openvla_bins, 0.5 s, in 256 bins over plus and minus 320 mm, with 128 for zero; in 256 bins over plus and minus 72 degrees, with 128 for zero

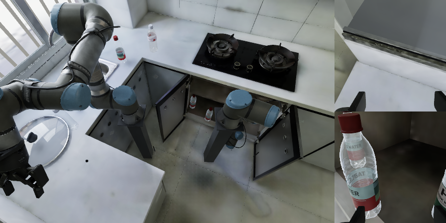R 531 68 1808, -32 -49 81, 93 -33 17, 88. L -409 240 515, -1 92 40, -100 -4 7, 87. Camera 1723, -4 -52 -85

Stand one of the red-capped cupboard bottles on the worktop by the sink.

115 134 127 130 116 111 255 128 128 128 128 128 128 254
